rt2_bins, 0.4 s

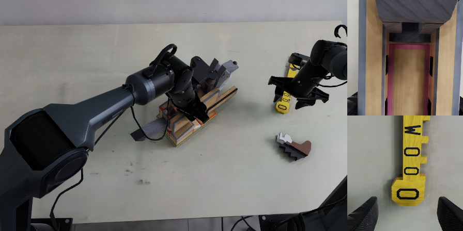R 378 -374 48, 0 1 -100, -38 -92 -1, 61. L 332 -62 104, 17 -22 -96, -79 -61 0, 63. Camera 4 0 717, 44 -3 -90, -2 -100 2

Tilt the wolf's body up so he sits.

0 128 128 128 128 128 128 97 132 120 128 128 129 139 198
